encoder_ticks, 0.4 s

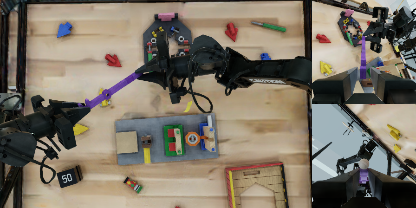R joints -22 118 55 53 -29 -47, 120 59 131, -13 98 -17, -73 -21 -65, 14. L joints -13 47 34 -28 -31 105, 30 188 199, 35 -76 -55, -37 -65 66, 23. Camera 3 -4 870, 5 3 -100, 0 -100 -3
1798,3396,2670,2649,1721,1512,14,1899,2587,2438,1735,1695,3238,23

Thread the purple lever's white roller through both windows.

1798,3396,2670,2649,1721,1512,0,1915,2600,2428,1765,1710,3252,22
